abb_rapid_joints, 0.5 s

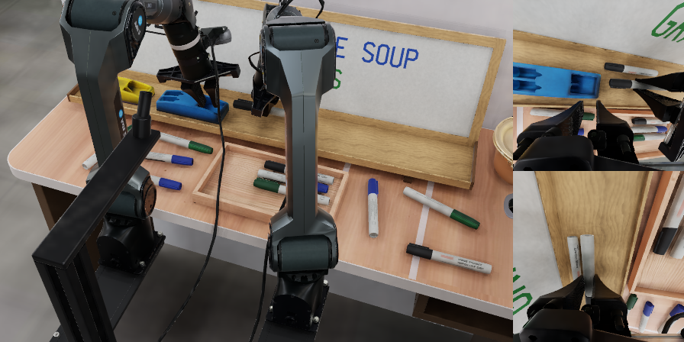R joints 20 112 -81 8 53 108, 369 45 67, 14 16 -98, -99 -5 -15, 15. L joints 5 93 -61 -14 55 3, 323 150 91, 17 -18 -97, 17 -96 21, 22. Camera -516 -281 765, 68 27 -68, 36 -93 0
T_ROB_R: MoveAbsJ [20.2,112.0,-80.6,7.7,53.4,107.5], vmax, fine, tool0;
T_ROB_R: g_MoveTo 15.4;
T_ROB_L: MoveAbsJ [4.9,93.1,-60.9,-13.6,55.0,3.1], vmax, fine, tool0;
T_ROB_L: g_MoveTo 22.5;

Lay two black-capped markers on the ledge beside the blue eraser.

T_ROB_R: MoveAbsJ [20.6,114.9,-79.8,7.7,48.7,108.1], vmax, fine, tool0;
T_ROB_R: g_MoveTo 27.6;
T_ROB_L: MoveAbsJ [5.9,92.5,-62.0,-11.2,57.5,14.2], vmax, fine, tool0;
T_ROB_L: g_MoveTo 21.7;
